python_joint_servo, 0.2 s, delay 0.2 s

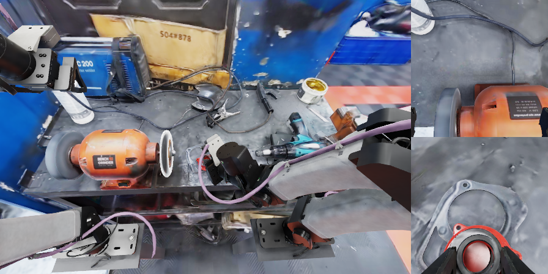R joints 51 84 12 34 12 10, 221 -38 42, 64 47 -61, 59 -81 0, 31. L joints 12 74 90 -79 6 11, 271 300 303, 45 -1 -90, -1 -100 1, 90. Camera -50 0 563, 57 -5 -82, -4 -100 3
right.servo_j([0.895, 1.474, 0.211, 0.585, 0.211, 0.174])
right.gripper.move(0.031)
left.servo_j([0.209, 1.293, 1.562, -1.387, 0.107, 0.198])
left.gripper.move(0.090)

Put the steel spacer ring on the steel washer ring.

right.servo_j([0.903, 1.488, 0.218, 0.590, 0.217, 0.177])
right.gripper.move(0.020)
